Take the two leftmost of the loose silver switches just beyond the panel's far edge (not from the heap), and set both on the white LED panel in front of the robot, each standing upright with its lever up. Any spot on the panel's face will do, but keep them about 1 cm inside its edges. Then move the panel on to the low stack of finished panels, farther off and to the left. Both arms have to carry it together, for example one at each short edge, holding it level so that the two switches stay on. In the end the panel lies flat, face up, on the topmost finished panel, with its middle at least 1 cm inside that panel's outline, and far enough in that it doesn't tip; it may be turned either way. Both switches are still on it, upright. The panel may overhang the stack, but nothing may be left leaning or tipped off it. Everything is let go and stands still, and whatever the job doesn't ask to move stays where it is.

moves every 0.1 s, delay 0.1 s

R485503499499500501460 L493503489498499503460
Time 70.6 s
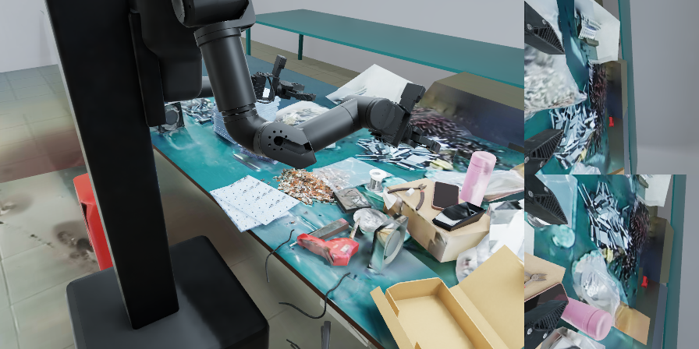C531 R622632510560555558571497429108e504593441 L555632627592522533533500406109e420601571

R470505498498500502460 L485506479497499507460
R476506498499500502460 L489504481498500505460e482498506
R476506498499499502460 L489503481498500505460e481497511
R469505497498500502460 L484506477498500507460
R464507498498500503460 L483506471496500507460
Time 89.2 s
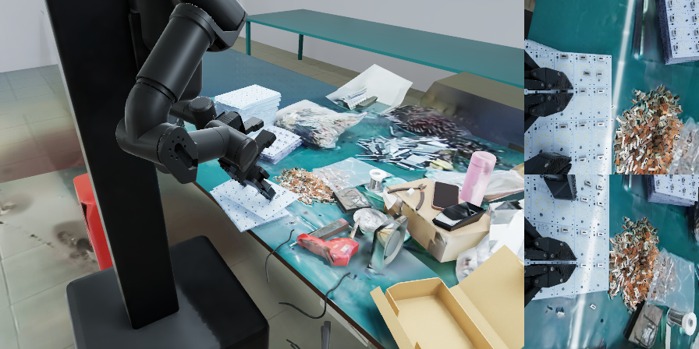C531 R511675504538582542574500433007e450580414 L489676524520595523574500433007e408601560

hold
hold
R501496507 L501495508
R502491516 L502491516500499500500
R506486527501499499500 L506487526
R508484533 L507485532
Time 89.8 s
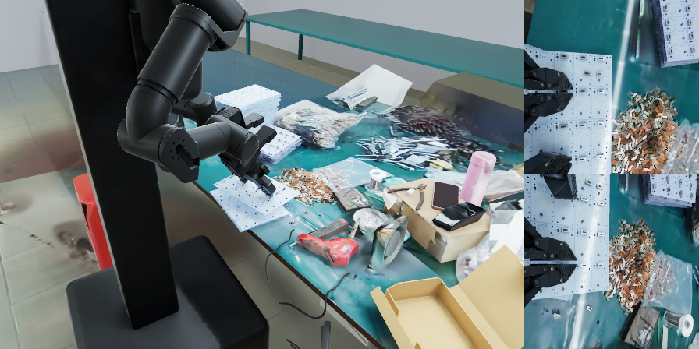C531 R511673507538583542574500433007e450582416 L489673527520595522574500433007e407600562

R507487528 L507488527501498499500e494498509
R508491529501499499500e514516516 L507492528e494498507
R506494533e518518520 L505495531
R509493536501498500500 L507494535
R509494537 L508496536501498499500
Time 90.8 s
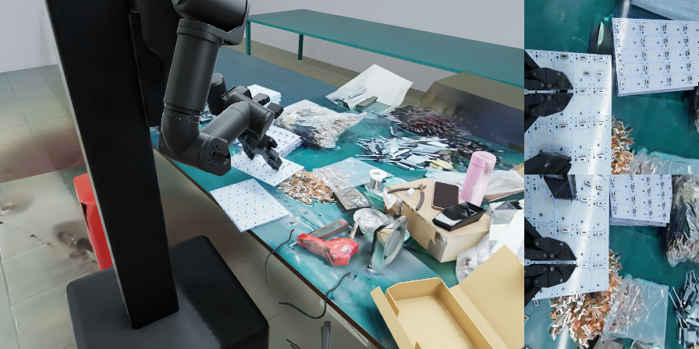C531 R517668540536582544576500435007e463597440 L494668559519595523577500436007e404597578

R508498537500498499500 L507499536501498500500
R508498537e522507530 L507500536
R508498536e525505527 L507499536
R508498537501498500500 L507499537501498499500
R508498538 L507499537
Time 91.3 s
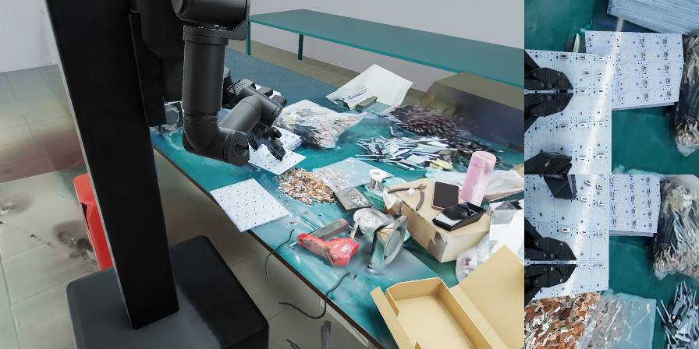C531 R521668558536582544578500437007e473601455 L497668576519595524578500438007e405594587

R508498536 L507499536
R508498536500499499500e528498527 L507499536
R507498536e537496524 L506499535501498500500
R508497533500497499500 L506499532
R506498520 L505499519
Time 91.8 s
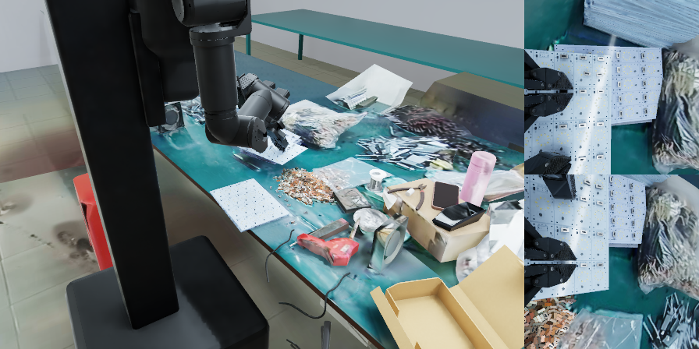C531 R524668575535582545579500438007e484600469 L500668593518595524580500439007e407590594

R504500516 L504501516
R503503516e520494511 L502504516
R504502516 L503503517
R504501513 L503502514
R502501508 L501501509
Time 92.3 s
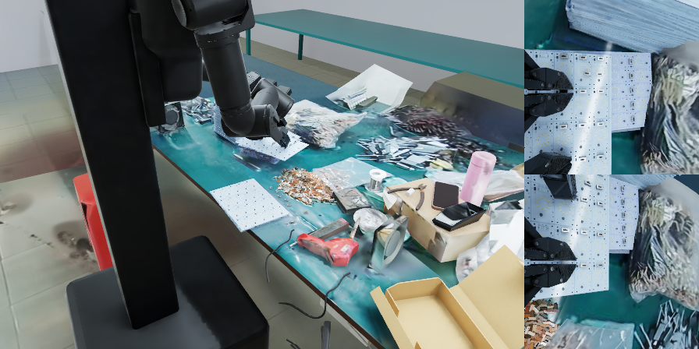C531 R526669583534582545579500439007e493598475 L502669601519595525580500440007e409589597

R501503505 L501503505
R501505503e513496501 L500506503
R501507502e514496500 L500507503
R502506501 L501506502
R501506501 L501506501
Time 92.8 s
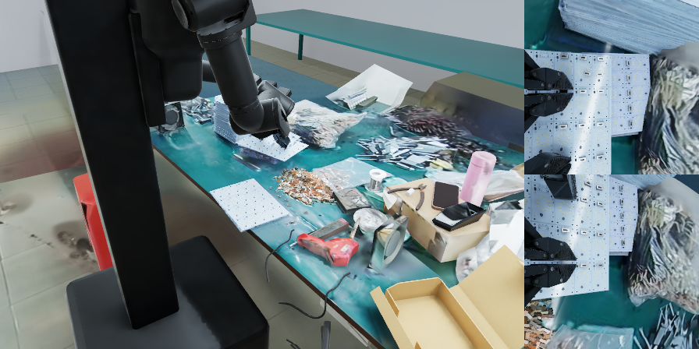C531 R526671585534582545580500439007e498596477 L502672603519595525580500440007e409589598

R501506501 L501506501
R501503500e509497500 L500503501
Re509497499
hold
hold
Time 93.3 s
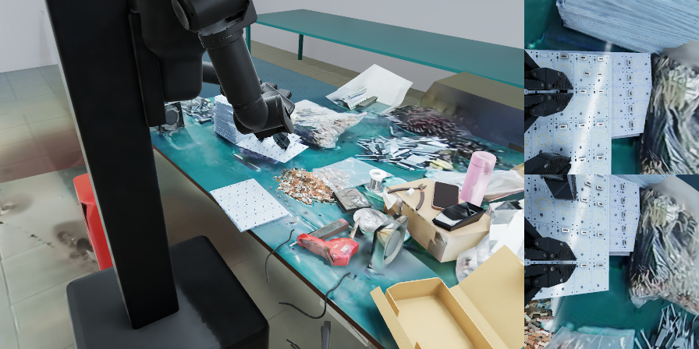C531 R526673586534582545580500440007e500595477 L502673604518595525580500440007e410589597

hold
R501501500500500500514 L500500500500500500514
R501501500500500500512 L500500500500500500512
R500500500500500500509 L500500500500500500509
hold
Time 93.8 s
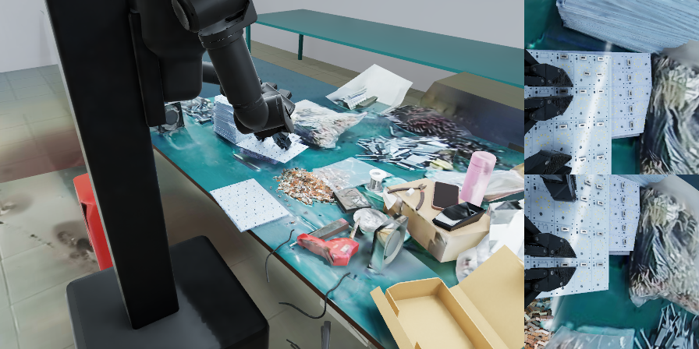C531 R526673585535582545580500439016e500595478 L502673604519595525580500440016e410589597

hold
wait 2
R499494500 L500495500
R499489500 L500489500
R498480498 L499479499
R496473496 L497472497
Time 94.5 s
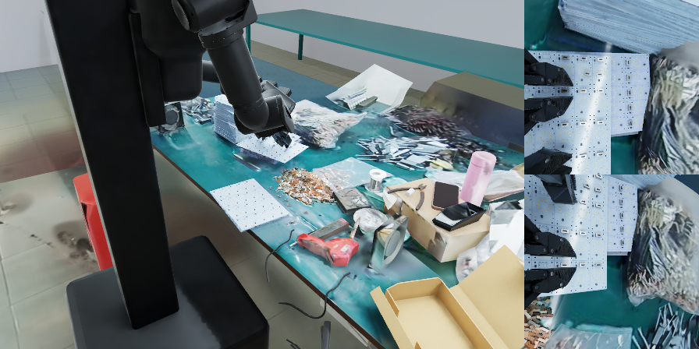C531 R526670585535582545580499440018e500595477 L502670603518595525580500440018e409588598

R493469492e511499486 L493469491
R490468487e512499483 L490469487
R495481492 L493482491
R497494499 L498495498
R499501499
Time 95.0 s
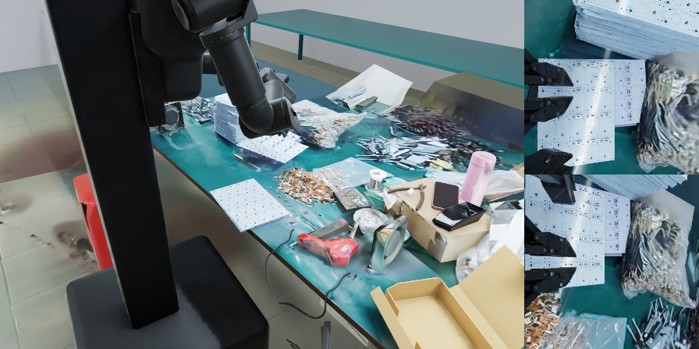C531 R523657581535582545580500439018e504595472 L499658599519595525580500439018e405587599

hold
hold
hold
hold
hold
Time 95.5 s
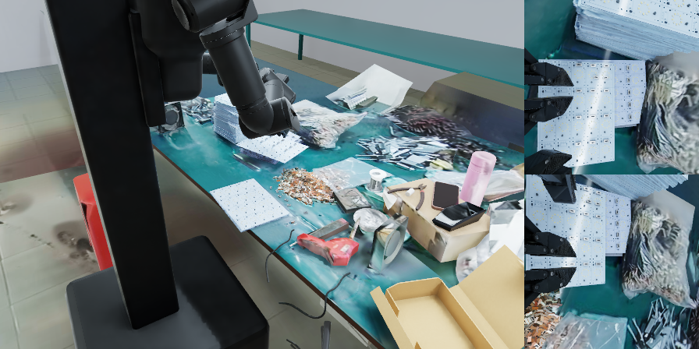C531 R523657581535582545580500439018e503595472 L499658599519595525580500440018e405586599

hold
hold
hold
hold
hold
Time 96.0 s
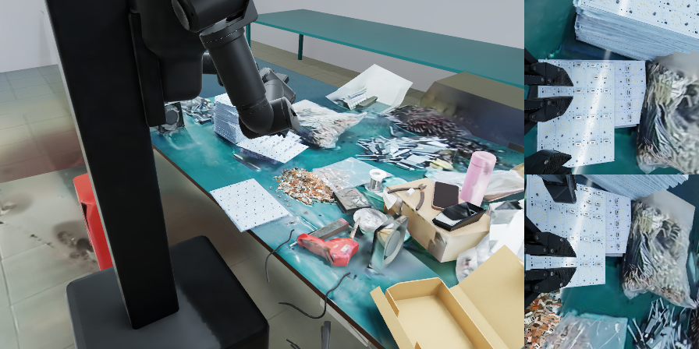C531 R523657581535582545580500440018e503595472 L499658599519595525580500440018e405586599

hold
hold
hold
hold
hold
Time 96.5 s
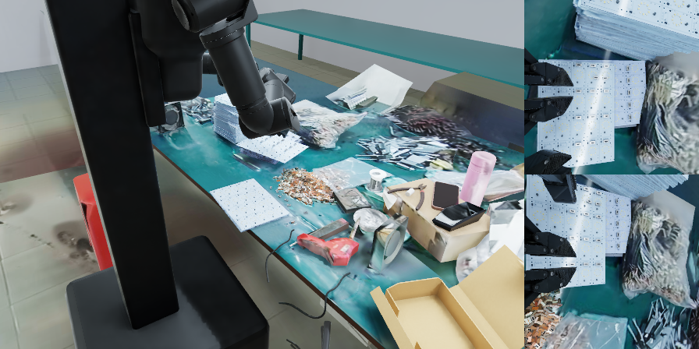C531 R523657581535582545580500440018e503595472 L499658599519595525580500440018e405586599

done
